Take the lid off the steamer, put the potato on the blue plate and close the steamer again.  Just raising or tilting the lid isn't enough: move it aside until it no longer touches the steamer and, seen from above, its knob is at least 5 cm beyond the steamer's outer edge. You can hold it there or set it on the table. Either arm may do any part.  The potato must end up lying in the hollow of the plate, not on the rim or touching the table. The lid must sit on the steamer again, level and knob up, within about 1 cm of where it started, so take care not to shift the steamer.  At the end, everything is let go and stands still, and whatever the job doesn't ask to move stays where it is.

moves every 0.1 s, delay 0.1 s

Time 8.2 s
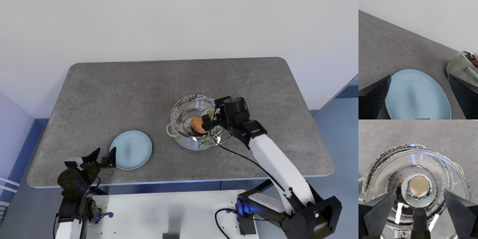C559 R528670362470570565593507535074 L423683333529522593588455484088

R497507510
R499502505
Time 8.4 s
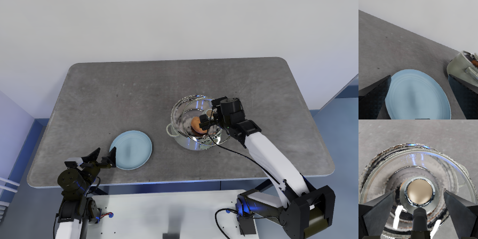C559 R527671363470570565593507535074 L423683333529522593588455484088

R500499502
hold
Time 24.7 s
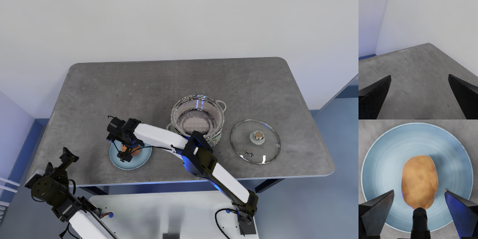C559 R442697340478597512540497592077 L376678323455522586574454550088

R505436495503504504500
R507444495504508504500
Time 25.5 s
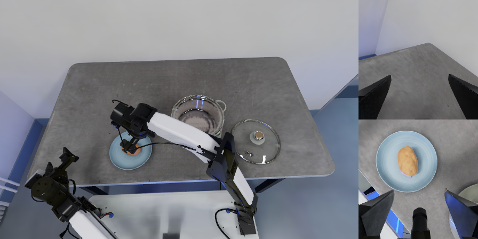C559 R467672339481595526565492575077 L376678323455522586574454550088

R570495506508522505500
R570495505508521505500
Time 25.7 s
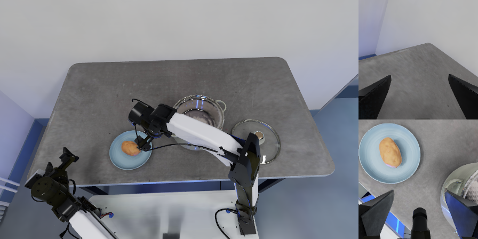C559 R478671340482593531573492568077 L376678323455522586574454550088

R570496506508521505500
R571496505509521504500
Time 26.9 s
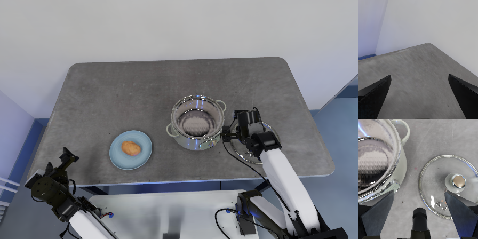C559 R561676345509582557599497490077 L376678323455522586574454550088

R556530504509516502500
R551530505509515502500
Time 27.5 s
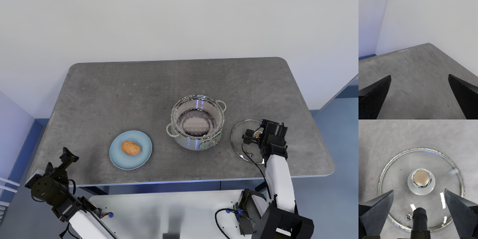C559 R584691346521578560594502465077 L376678323455522586574454550088

R500496503
R500497502
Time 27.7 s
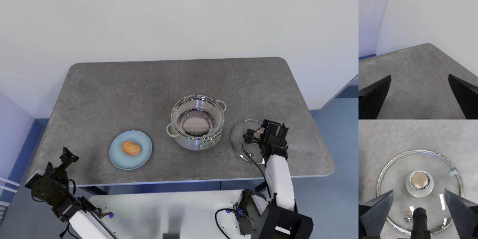C559 R584691346520577560594502465077 L376678323455522586574454550088

R500497501
R500497502
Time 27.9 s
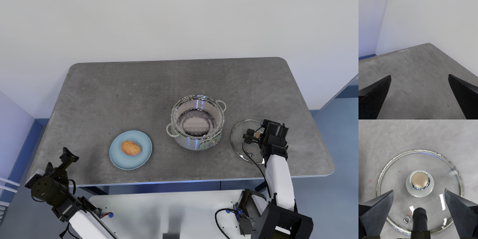C559 R584691347521577561594502465077 L376678323455522586574454550088

R500498501
hold
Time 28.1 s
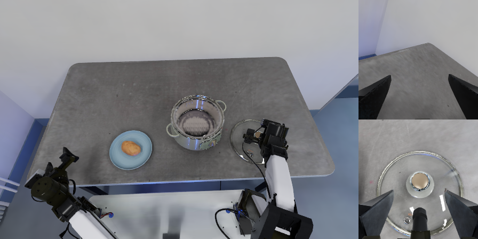C559 R584690347521576561594502465077 L376678323455522586574454550088

hold
hold
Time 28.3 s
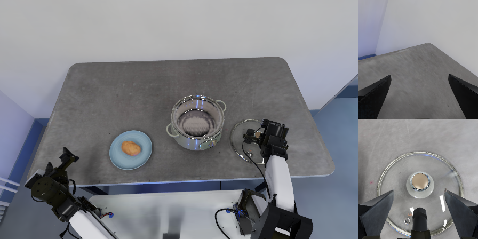C559 R584690347521576562594502466077 L376678323455522586574454550088

hold
R502508505
R504517510
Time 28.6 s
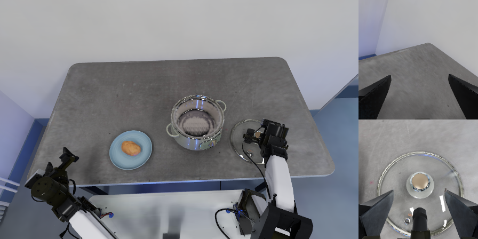C559 R585692348521576561594502466077 L376678323455522586574454550088

R507528517
R509532522
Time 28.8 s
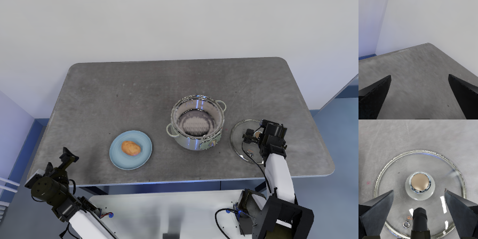C559 R585697350520577561594502466077 L376678323455522586574454550088

R508527520
R506518516
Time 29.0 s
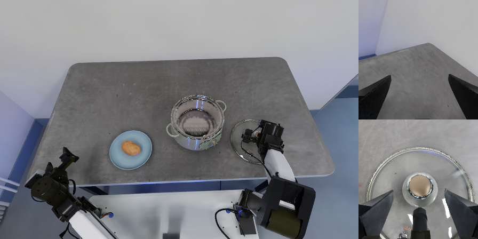C559 R587704354520577561594502466077 L376678323455522586574454550088

R504507510
R502502504
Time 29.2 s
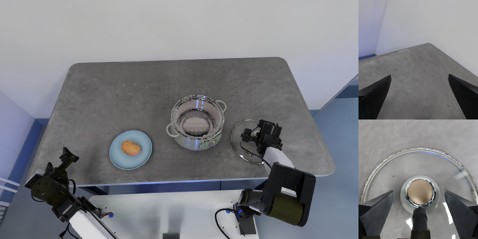C559 R587705356520576562594502466077 L376678323455522586574454550088

hold
hold
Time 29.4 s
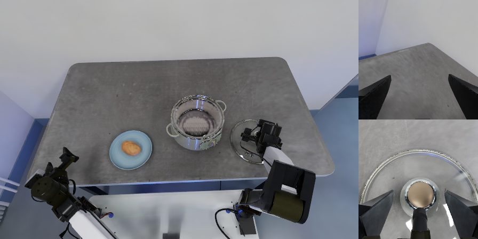C559 R587705356520576562594502466077 L376678323455522586574454550088

hold
R500501500499500500460
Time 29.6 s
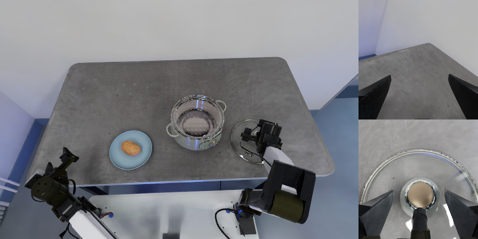C559 R587705356520576562594502466071 L376678323455522586574454550088

R500501500499500500460
R500501500500500500460
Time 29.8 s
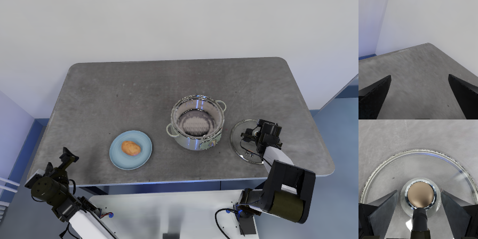C559 R588705356521576561594502466045 L376678323455522586574454550088

R499500500500500500460
R500500500500500500460
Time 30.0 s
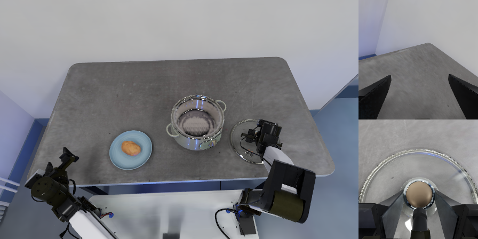C559 R588705356521576561594502466045 L376678323455522586574454550088

R500500500500500500460
hold
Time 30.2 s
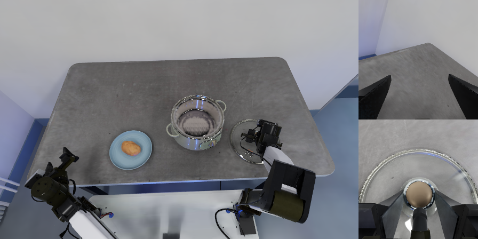C559 R588705356521576561594502466045 L376678323455522586574454550088

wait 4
R500488500
R500476500
R500455501
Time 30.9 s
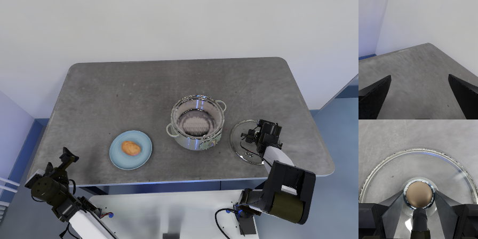C559 R587702353520580557594502465045 L376678323455522586574454550088

R503434507504500498490
R503420510505500498490
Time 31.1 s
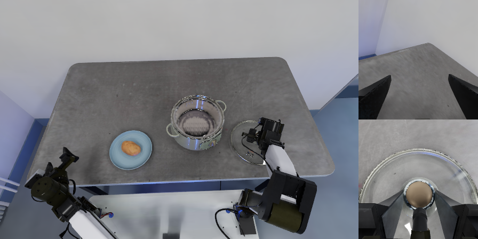C559 R587694354520579558594502465045 L376678323455522586574454550088

R502419507504500498490
R488428507502498499490
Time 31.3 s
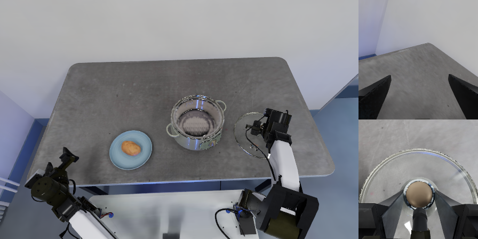C559 R587679355520578559594502465045 L376678323455522586574454550088

R475435509502495499490
R453454515503487500490
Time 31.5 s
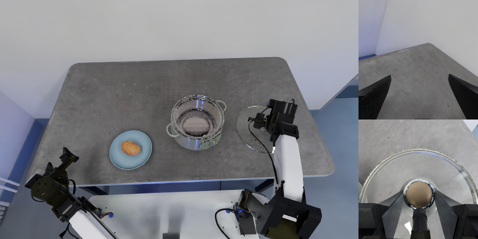C559 R582668356518579559595501469045 L376678323455522586574454550088

R441470519503482500490
R434483521504478500490
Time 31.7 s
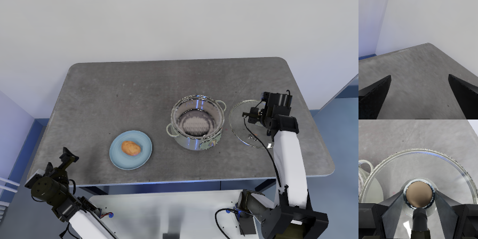C559 R571664358511579560598501481045 L376678323455522586574454550088

R433487523504478500490
R433487525506478500490
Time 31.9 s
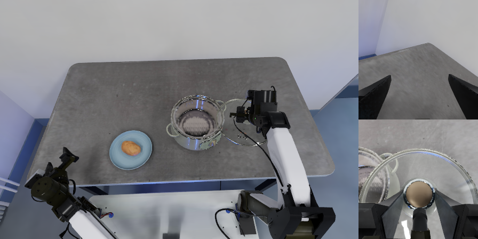C559 R554665361498581559600502502045 L376678323455522586574454550088

R432484527507478500490
R432484528507478501490
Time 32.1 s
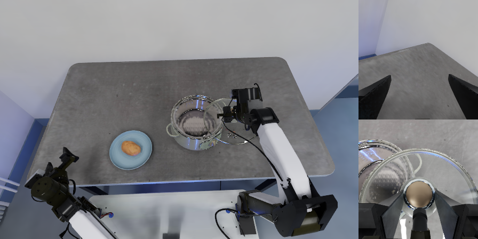C559 R544665362491581558599502513045 L376678323455522586574454550088

R431483528508478501490
R437488526508480502490
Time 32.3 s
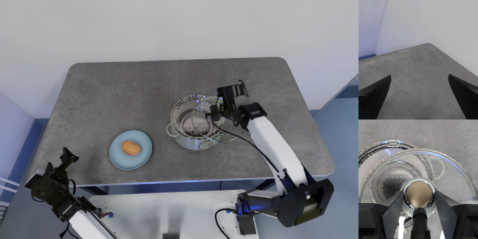C559 R528665366481581556595502530045 L376678323455522586574454550088

R443492524507481503490
R463505519506489503490
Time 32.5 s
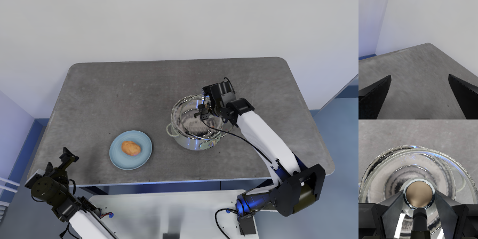C559 R518667368473581553591503541045 L376678323455522586574454550088

R480515514507496502490
R493512511507500502490
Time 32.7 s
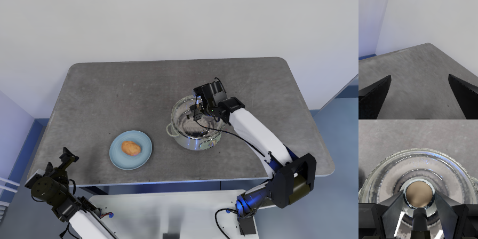C559 R515671369472580552590503544045 L376678323455522586574454550088

R497505511506501502490
R499502507504501501490
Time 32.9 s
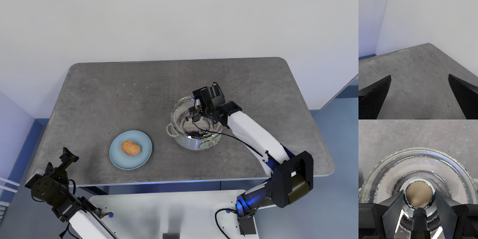C559 R515673371472578556590502543045 L376678323455522586574454550088

R500500503
R499498502
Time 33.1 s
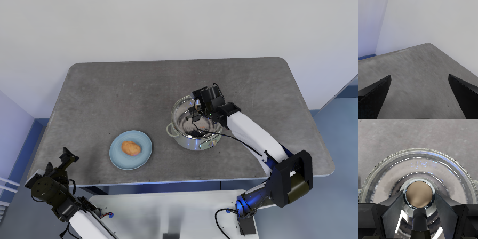C559 R515673371472577557590502543045 L376678323455522586574454550088

R499498502
R499498502
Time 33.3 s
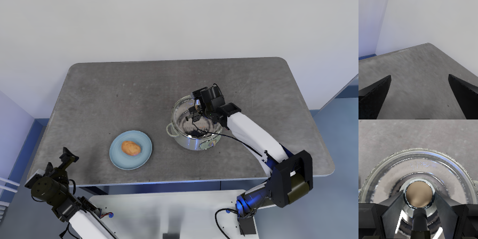C559 R515673371472577557590502543045 L376678323455522586574454550088

R499498502
R499498502
R499498502
R499498502
R499498501
R500498501
R500498501
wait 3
R500499501500500500540
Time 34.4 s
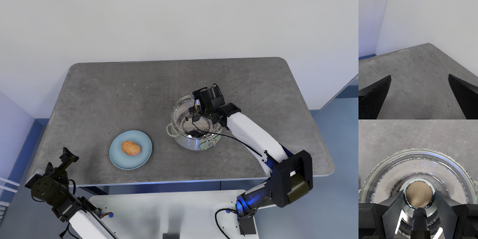C559 R515673371472577557590502543047 L376678323455522586574454550088

R500499501500500500540
R500500500500500500535
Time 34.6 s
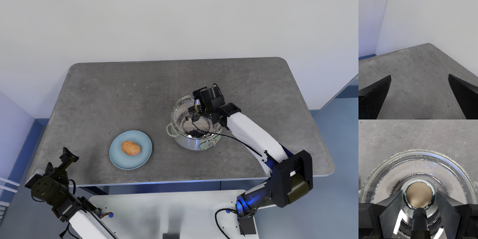C559 R515671372471575559590502543069 L376678323455522586574454550088

R502505496498500499515
R502506496497500499500
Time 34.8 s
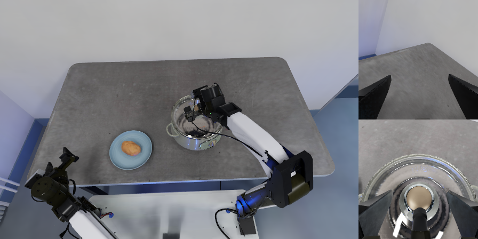C559 R515671372471575559590502543084 L376678323455522586574454550088

R501506496497500499500
R501505497
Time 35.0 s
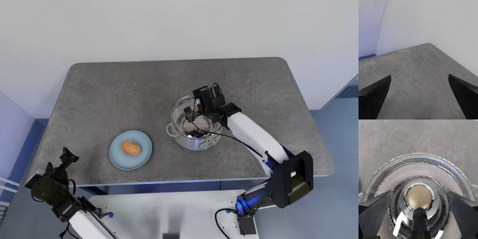C559 R515672372471576558590502543084 L376678323455522586574454550088

R501502499
hold
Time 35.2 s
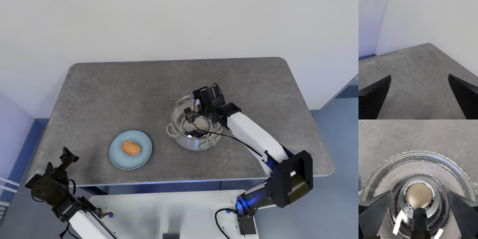C559 R515672372471576558590502543084 L376678323455522586574454550088

hold
R502493495
R504486490
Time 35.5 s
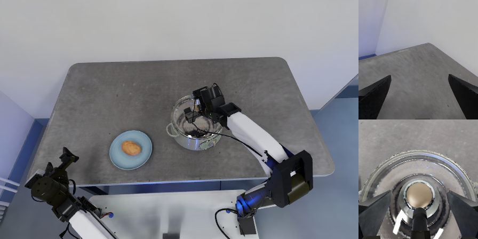C559 R515671370471577557590502543084 L376678323455522586574454550088

R507472482
R509463477
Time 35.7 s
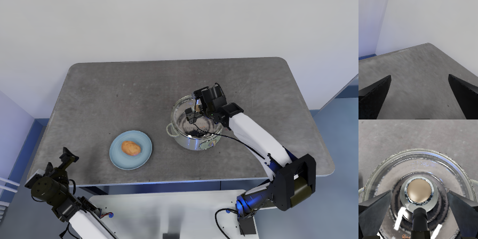C559 R517668368471577557590502543084 L376678323455522586574454550088

R511461474
R511463474
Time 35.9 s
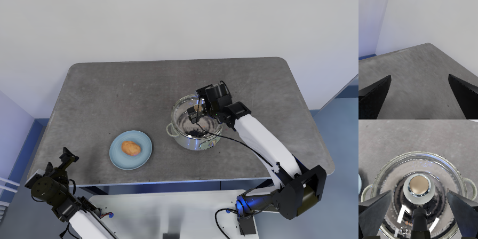C559 R519658362471576558590502543084 L376678323455522586574454550088

R509473480
R507481485
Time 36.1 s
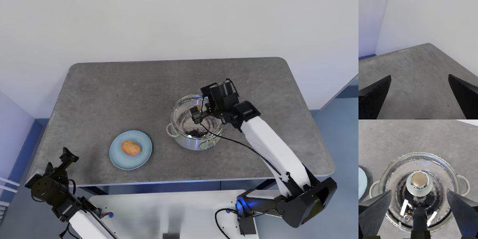C559 R521653359470576558590502543084 L376678323455522586574454550088

R504492492
R502496496
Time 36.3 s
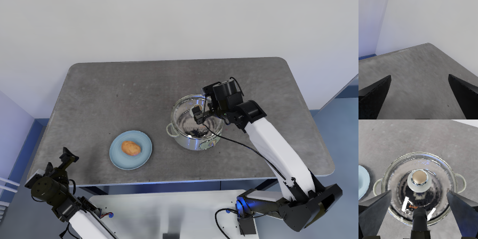C559 R522651358471577557590502543084 L376678323455522586574454550088

hold
R500498500
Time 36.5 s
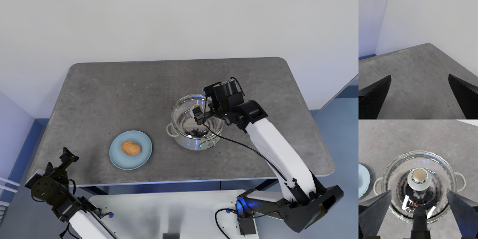C559 R522651357471577557590502543084 L376678323455522586574454550088

R500497500
R500497500
R500498500
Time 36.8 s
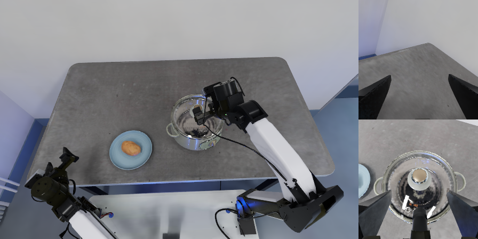C559 R522651357471576557590502543084 L376678323455522586574454550088

hold
hold
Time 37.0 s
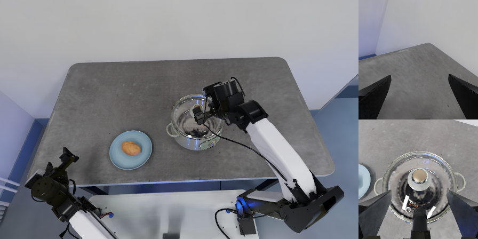C559 R522651357471576557590502543084 L376678323455522586574454550088

hold
hold
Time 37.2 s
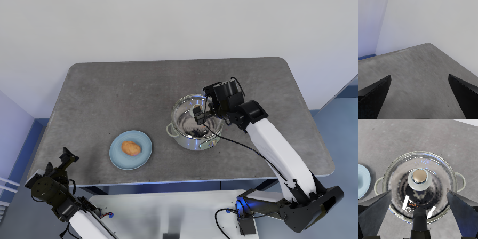C559 R521651357471576557590502543084 L376678323455522586574454550088

hold
hold
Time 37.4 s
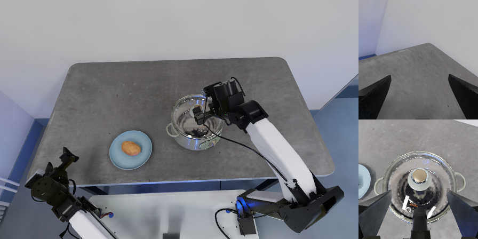C559 R521651357471576557590502543084 L376678323455522586574454550088

hold
hold
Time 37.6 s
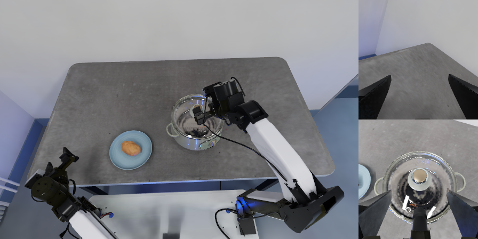C559 R521651357471576557590502543084 L376678323455522586574454550088

hold
hold
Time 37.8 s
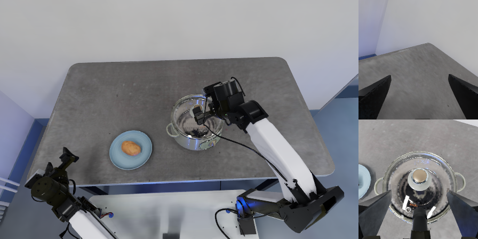C559 R521651357471576557590502543084 L376678323455522586574454550088

hold
hold
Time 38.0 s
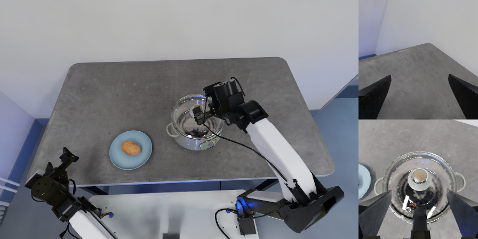C559 R521651357471576557590502543084 L376678323455522586574454550088

done
